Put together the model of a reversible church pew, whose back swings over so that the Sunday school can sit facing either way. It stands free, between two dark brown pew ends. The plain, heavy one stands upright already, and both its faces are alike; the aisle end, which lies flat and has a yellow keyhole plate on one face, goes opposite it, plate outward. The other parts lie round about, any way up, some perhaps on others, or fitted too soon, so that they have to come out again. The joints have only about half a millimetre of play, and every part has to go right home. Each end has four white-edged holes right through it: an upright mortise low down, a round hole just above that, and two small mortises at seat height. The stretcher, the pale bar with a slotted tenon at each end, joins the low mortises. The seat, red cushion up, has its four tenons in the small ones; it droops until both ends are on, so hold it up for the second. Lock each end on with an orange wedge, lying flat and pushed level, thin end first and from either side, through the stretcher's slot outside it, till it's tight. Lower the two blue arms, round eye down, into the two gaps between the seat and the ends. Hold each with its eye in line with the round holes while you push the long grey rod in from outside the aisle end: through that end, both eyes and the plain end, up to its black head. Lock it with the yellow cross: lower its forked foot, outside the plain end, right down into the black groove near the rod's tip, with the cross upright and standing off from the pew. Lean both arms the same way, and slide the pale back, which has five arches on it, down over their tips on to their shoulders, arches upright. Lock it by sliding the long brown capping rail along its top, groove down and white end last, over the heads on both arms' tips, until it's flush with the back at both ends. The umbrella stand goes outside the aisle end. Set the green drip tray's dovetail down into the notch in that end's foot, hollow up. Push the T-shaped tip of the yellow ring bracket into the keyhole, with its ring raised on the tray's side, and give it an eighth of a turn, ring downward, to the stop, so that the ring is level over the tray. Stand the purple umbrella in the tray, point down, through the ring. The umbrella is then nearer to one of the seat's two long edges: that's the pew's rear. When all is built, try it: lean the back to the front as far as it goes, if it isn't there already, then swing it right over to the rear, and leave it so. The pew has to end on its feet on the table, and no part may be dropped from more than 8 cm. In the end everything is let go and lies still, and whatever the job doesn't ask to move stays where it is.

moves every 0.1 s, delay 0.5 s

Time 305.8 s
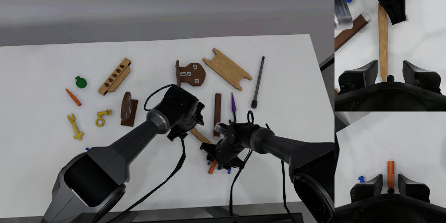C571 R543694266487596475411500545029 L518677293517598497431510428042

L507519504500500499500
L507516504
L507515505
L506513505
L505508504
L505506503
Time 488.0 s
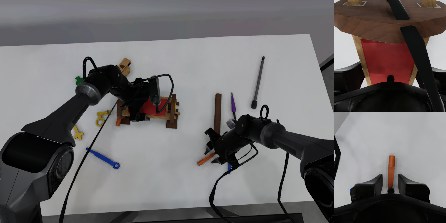C571 R539689273471593479441500581029 L486680315537593497508500600080

R493491495508457496500
R493492496507457496500
R493492496506457496500
R493493496505457495500
R493494495504457494500
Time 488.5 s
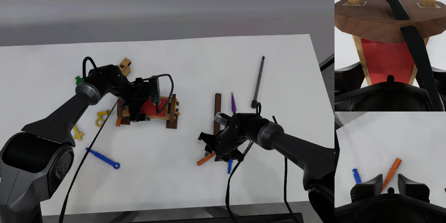C571 R538684272485597479407493536029 L486680315537593497508500600080

R493495495504457494500
R494497495503457493500
R494499495502457492500
R494499495501457491500
R494500495501457490500
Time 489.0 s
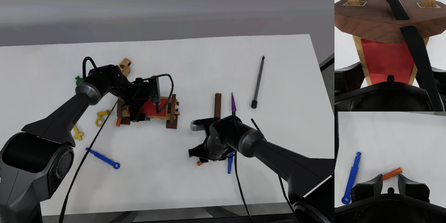C571 R534682270501599483403497476029 L486680315537593497508500600080

R495501495500458489505
R495501496500458488505
R495501497499458487500
R495501497499458487500
R496501498499459485500
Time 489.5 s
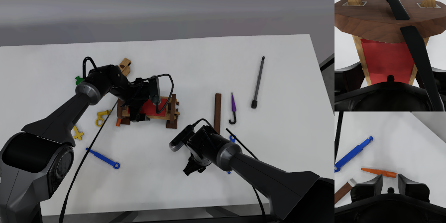C571 R531682268516598492430506429029 L486680315537593497508500600080

R497502498498460484500
R498503499498460483500
R498503500497460482500
R501505502497463481500
R503506504496465480500
